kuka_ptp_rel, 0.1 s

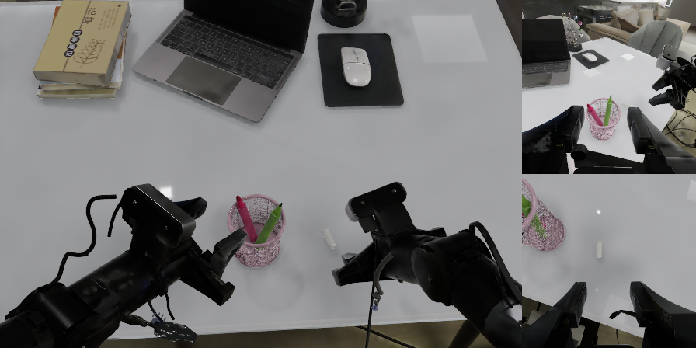R joints 14 71 -36 2 27 0, 262 -215 95, 44 13 -89, 30 -95 1, 50. L joints -49 80 -45 -4 -3 0, 267 3 212, 63 -66 -40, -72 -70 1, 49. Camera -5 -23 773, 52 -6 -85, -8 -100 1

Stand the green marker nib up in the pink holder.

R: PTP_REL {A1 -0.06, A2 0.02, A3 -0.01, A4 0.19, A5 -0.01, A6 -0.18}
R: GRIP(50.5)
L: PTP_REL {A1 -0.05, A2 -0.03, A3 -0.09, A4 -0.97, A5 0.13, A6 0.93}
L: GRIP(50.4)
